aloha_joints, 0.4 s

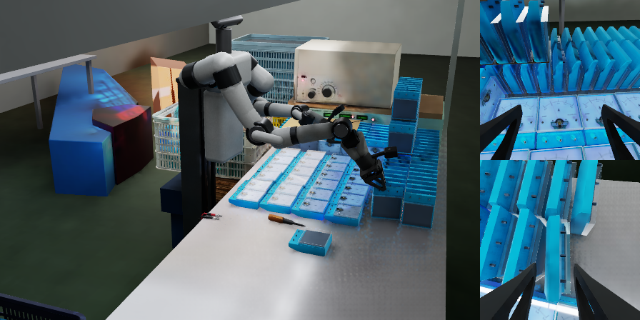R joints -18 -13 -8 -83 -4 67 -10, 667 -19 124, 55 28 -79, 30 -94 -13, 42. L joints 45 47 29 -149 50 26 19, 442 303 166, 93 9 -36, 9 -100 0, 89. Torso joints 702. Base. Camera 1060 -1746 835, -45 82 -34, 88 48 0
[0.783, 0.824, 0.499, -2.604, 0.875, 0.451, 0.335, 0.99, -0.317, -0.232, -0.133, -1.442, -0.077, 1.175, -0.173, 0.47, 0.702, 0.000, 0.000, 0.000]

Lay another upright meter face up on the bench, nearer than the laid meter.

[0.783, 0.824, 0.499, -2.604, 0.875, 0.451, 0.335, 0.99, -0.325, -0.240, -0.124, -1.386, -0.087, 1.126, -0.173, 0.47, 0.702, 0.000, 0.000, 0.000]
